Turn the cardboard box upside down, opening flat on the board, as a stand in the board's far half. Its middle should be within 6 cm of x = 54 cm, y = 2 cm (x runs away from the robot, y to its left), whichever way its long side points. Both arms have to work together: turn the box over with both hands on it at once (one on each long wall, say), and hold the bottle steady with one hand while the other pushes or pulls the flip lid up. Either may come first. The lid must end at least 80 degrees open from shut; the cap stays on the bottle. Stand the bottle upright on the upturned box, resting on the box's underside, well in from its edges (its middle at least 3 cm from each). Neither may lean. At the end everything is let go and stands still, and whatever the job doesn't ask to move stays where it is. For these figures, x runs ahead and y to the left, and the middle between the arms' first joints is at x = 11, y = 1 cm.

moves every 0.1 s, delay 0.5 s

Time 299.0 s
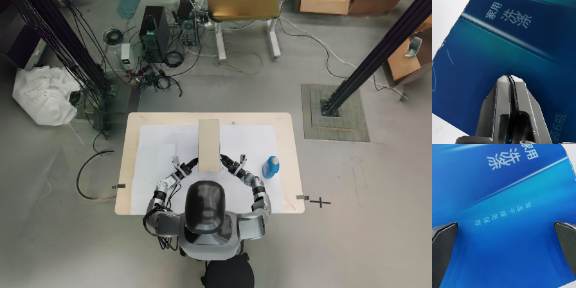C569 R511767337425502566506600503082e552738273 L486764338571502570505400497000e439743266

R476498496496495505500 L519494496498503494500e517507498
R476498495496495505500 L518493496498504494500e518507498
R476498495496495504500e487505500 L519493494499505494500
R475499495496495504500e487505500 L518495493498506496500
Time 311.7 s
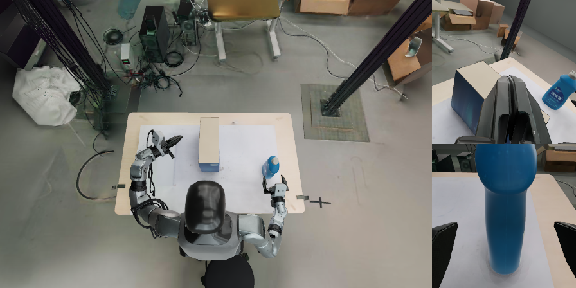C569 R575769315496519598600501504082e556737236 L471720345580512559560475424000e427728275

R499503507
R499503507
R499502507
R499503507
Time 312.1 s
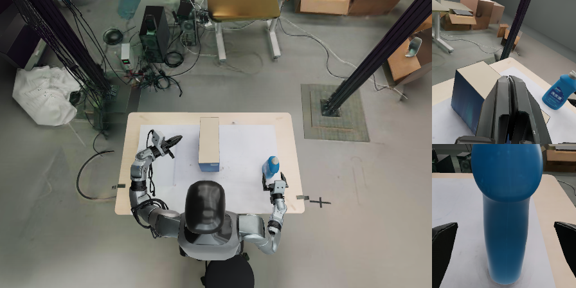C569 R575770318496519598600501504082e556738239 L471721345580512559560475424000e427728275

R499503506
R499502506
R499502506
R498502507
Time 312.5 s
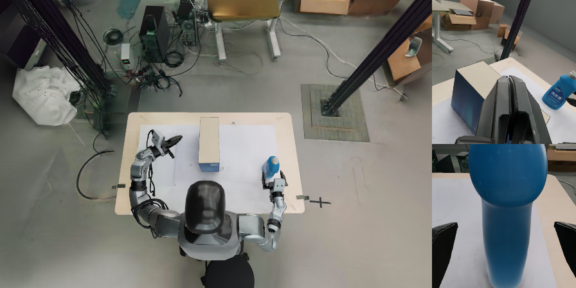C569 R575770320496520598600501503082e556739241 L471721345580512559560475424000e427728275

R499502507
R499502507
R499502506
R499502506
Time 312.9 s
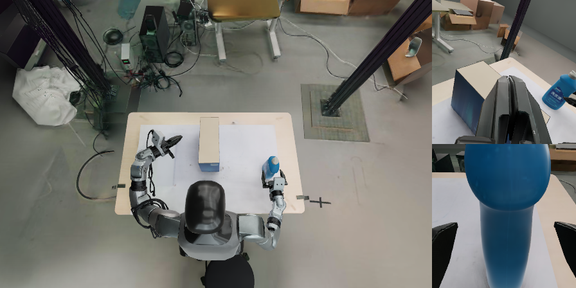C569 R575771322496520598600501503082e556739243 L471721345580512559560475424000e427728275

R498501506
R498501506
R498500504
R499501503
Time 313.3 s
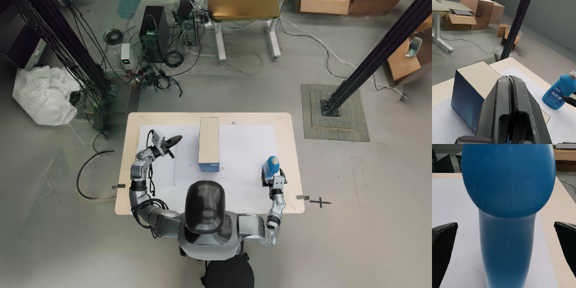C569 R575771323497520598600501503082e556739244 L471721345580512559560475424000e427728275

R498500503
R499500503
R498499503
R499500502
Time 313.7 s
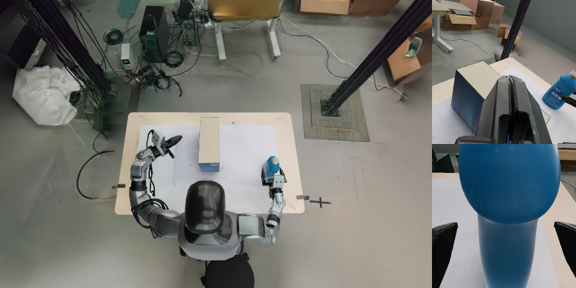C569 R575772324497520598600501503082e556740246 L471721345580512559560475424000e427728275

R499500501
hold
hold
hold
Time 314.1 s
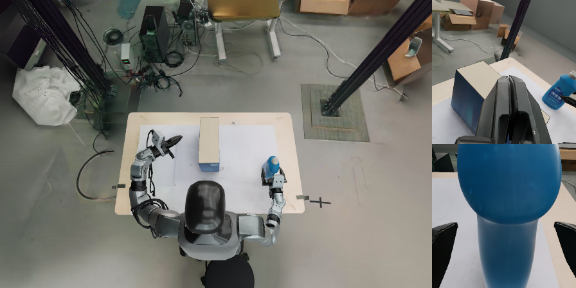C569 R575772325496520598600501504082e556740246 L471721345580512559560475424000e427728275

R500500501500499500460
R500499501500499500460
R500500500500500500460
R500500499500500500460
R500501499500500500460
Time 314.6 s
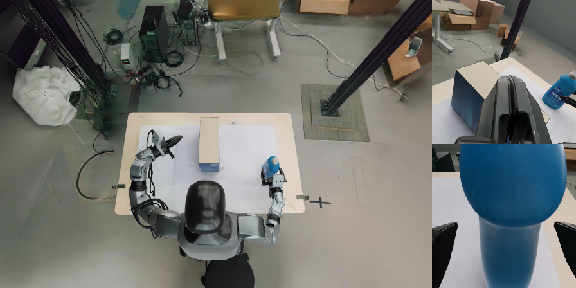C569 R575772325496521598600501504082e557740246 L471721345580512559560475424000e427728275

R500501499500500500460
R500500499500500500460
hold
hold
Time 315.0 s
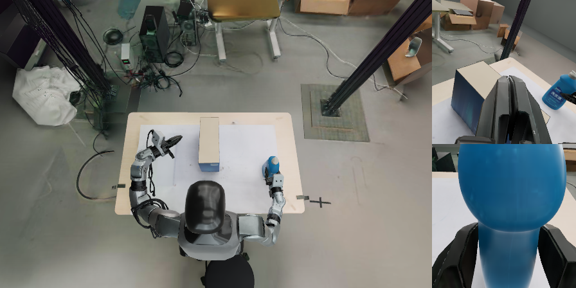C569 R575772325495521598600500505045e557739247 L471721345580512559560475424000e427728275

hold
hold
R497487502
R494474503500498500490
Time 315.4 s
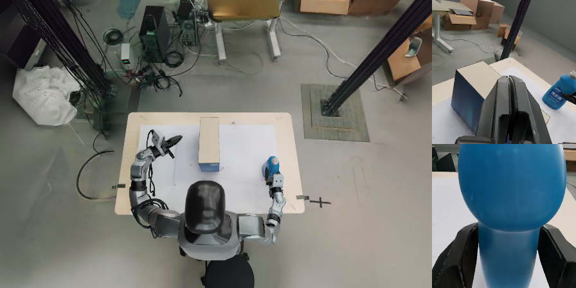C569 R575772325495520598600500505044e557739246 L471721345580512559560475424000e427728275

R483465509501495500490
R474463516502493500490
R468468517502491501490
R468470516502491500490
R469471515502491500490
R469470515501491500490
R469470515501491501490
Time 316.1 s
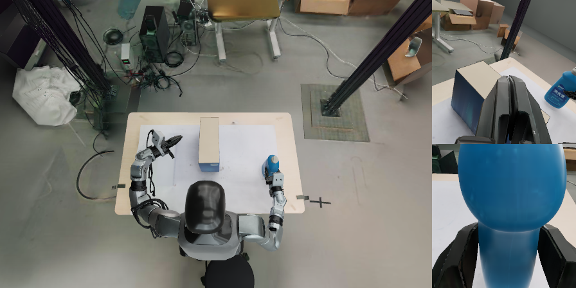C569 R572765326492522597600500508044e559737242 L471721345580512559560475424000e427728275

R468469516502491501490
R468470515502492501490
R469470515502492500490
R469470514501491500490
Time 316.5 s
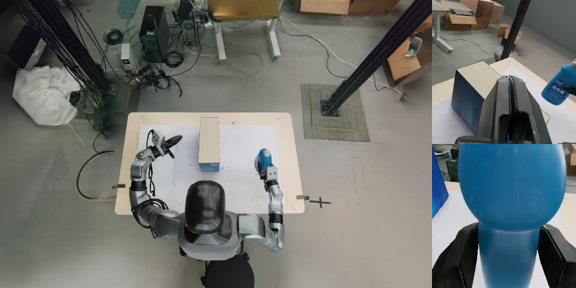C569 R561756330482522596598500519044e562735242 L471721345580512559560475424000e427728275

R469470514501491500490
R469471513501491501490
R469472513501492501490
R470472513501492501490
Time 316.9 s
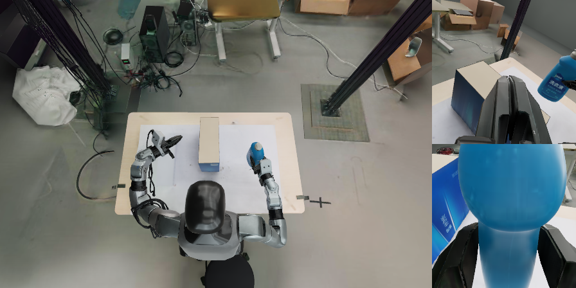C569 R550747335472522593596500529044e564734246 L471721345580512559560475424000e427728275

R470472513501491500490
R470472513500491500490
R470472513500492500490
R481482508500495501490
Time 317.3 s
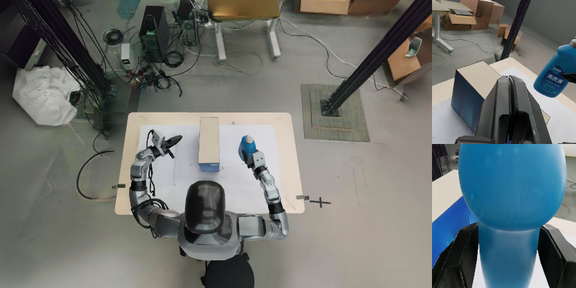C569 R539738340462522590592500539044e566732254 L471721345580512559560475424000e427728275

R493491504
R500495502
R501493503
R501493503
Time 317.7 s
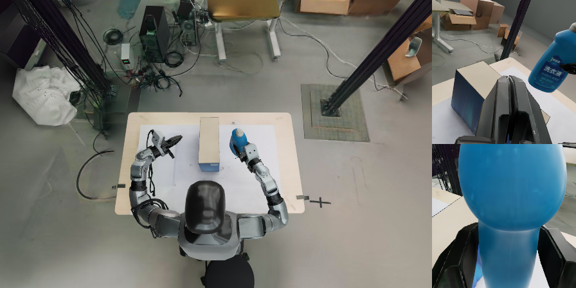C569 R528729344452522585587500549044e566731264 L471721345580512559560475424000e427728275

R501492503
R501493503
R501494502
R501495502
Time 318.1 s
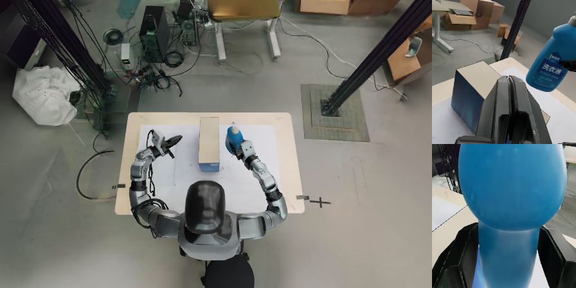C569 R524727345449523583585501552044e566730269 L471721345580512559560475424000e427728275

R501497501
hold
hold
R495501503500499499490 L503498503501501501500
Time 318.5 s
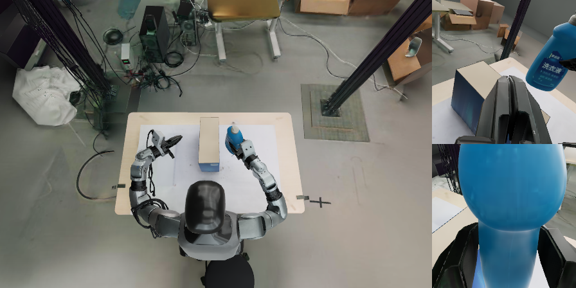C569 R524726345449522583585501552044e566729269 L471721345580512559560475424000e427728275

R489501505500498499490 L506496505502501502500
R484502507500496499490 L509495506502501502500
R484505506499496499490 L509495506502501502500
R485505506499497499490 L510495507502501502500
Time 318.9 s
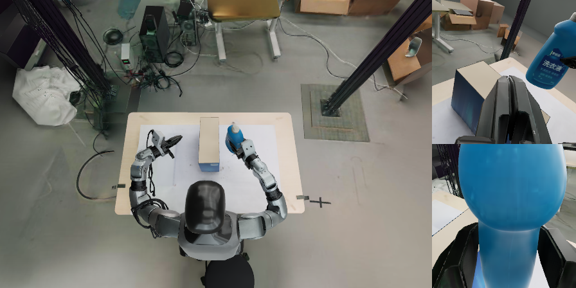C569 R524725345449521583585501552044e565729270 L471721345580512559560475424000e427727276

R483504506499496500490 L510496507502501502500
R483503507499496500490 L510496507502501502500
R484503507499496499490 L509496506502501502500
R483503506500496499490 L510496507503501502500
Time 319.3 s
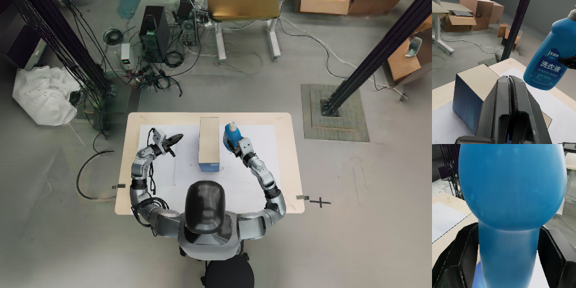C569 R521724347447520582584500554044e564729272 L472719346580512559560478423000e427727277

R483503506500496499490 L510495507503501502500
R482503507500496500490 L511494507503501502500
R483502507500497500490 L510494507502501502500
R483502506500496499490 L510495507502501502500
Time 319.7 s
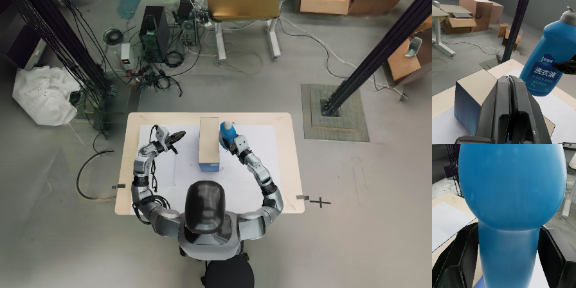C569 R516725350444521580582501557044e562729276 L475717349580513558560482422000e429725280

R483502506500496499490 L510495507502501502500
R483501506500496499490 L511495507503501502500
R483502506500496499490 L510495506503501502500
R488501504 L507496504502501502500
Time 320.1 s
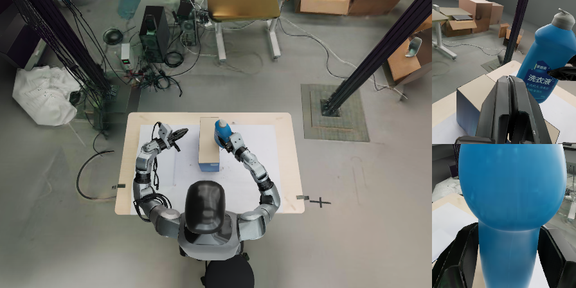C569 R511725352441521578580501560044e559729280 L478715351581513558559486421000e430724283

R489501503 L507496504502501501500
R488501503500497500490 L508495504502501501500
R486500504500497500490 L508495505502501501500
R487500504500497499490 L508495504502501501500
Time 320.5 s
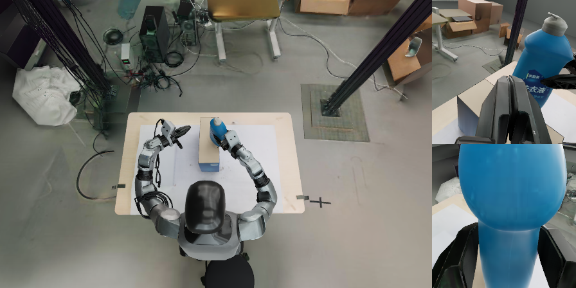C569 R505725354438521576578501563044e556728283 L481714353581514557559489420000e432723286

R488500503501497499490 L507496504502501501500
R489500503501497499490 L507495503502502501500
R490500502 L507495503502501501500
R491499501 L506496502
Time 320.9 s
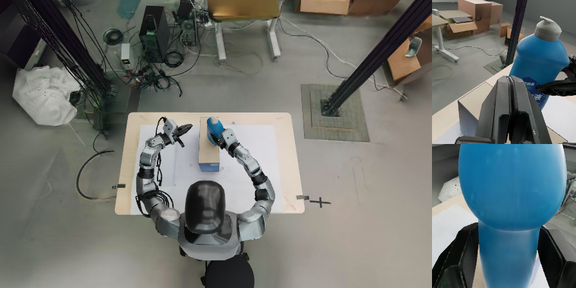C569 R502726356437521574576501565044e554728285 L482713355581515557559491419000e433722288

R492501500 L506496502502501501500
R493502500 L506495502
R493502500501498500490 L506495503
R494502500 L506496502502501500500
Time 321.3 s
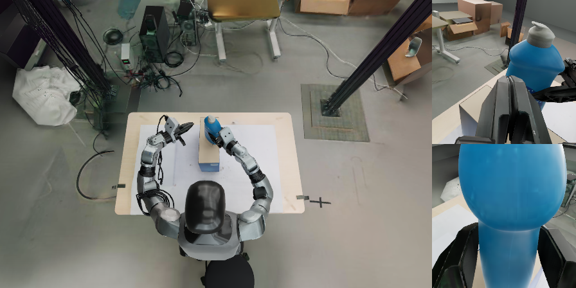C569 R500726357435521573575501566044e552727287 L483712356581515557558493419000e434721289

R494503500 L506496502
R494503500 L506495502502502501500
R494504499 L506495502
R494504499500498499490 L506495502
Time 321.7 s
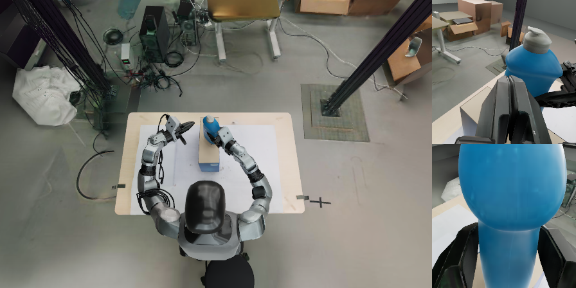C569 R498727358435521573575501567044e551727287 L484712357581516557558495419000e434720290

R494505499 L506496502502501500500
R494505499 L507495502
R493503500 L507495502503501501500
R493504499501498500490 L507494502
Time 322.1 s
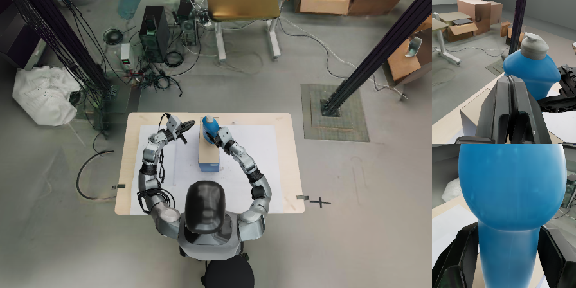C569 R498728358435521573574501567044e551728287 L485711358581516557558496419000e435720291

R494503499 L506495501
R494501499 L505496500
R495501498 L503497500
R495500498 L503497500
